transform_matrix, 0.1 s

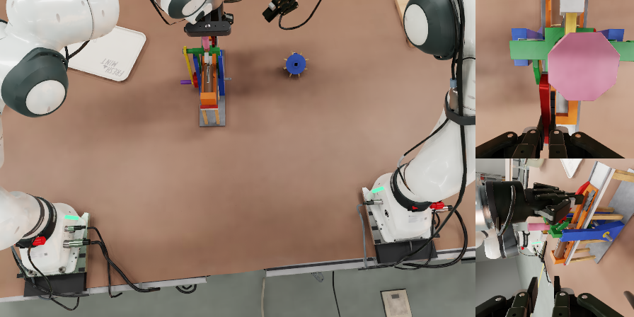R 484 -168 300, -47 77 -42, 23 -35 -91, 23. L 533 -7 183, 14 -2 -99, 6 100 -1, 8. Camera -210 -24 1088, 33 -2 -94, -9 -100 -1
right matrix: 0.850 0.234 -0.472 0.484 0.527 -0.353 0.773 -0.168 0.015 -0.906 -0.423 0.300; gripper: 0.023
left matrix: -0.988 0.061 0.141 0.533 0.060 0.998 -0.016 -0.007 -0.142 -0.007 -0.990 0.183; gripper: 0.008

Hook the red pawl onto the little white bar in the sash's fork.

right matrix: 0.850 0.235 -0.472 0.484 0.527 -0.353 0.773 -0.167 0.014 -0.906 -0.424 0.300
left matrix: -0.988 0.065 0.139 0.530 0.063 0.998 -0.017 -0.006 -0.140 -0.008 -0.990 0.184; gripper: 0.000
